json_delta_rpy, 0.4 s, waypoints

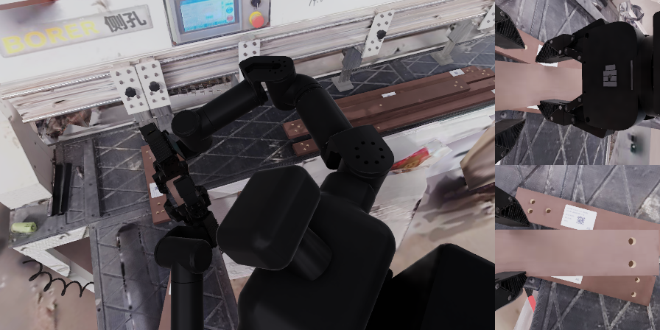R 483 -134 112, 12 -5 -99, -42 -91 0, 56. L 439 -112 119, 74 -34 -58, -42 -91 0, 86. Camera -1 179 1032, 30 -46 -84, -83 -55 0

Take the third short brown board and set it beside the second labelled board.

{"right": {"position": {"x": 0.8, "y": 1.7, "z": 2.9}, "rotation": {"roll": -0.2, "pitch": -0.6, "yaw": 0.1}, "grip": 0.34}, "left": {"position": {"x": -7.4, "y": 2.9, "z": 8.4}, "rotation": {"roll": 0.1, "pitch": 0.1, "yaw": 0.0}}}
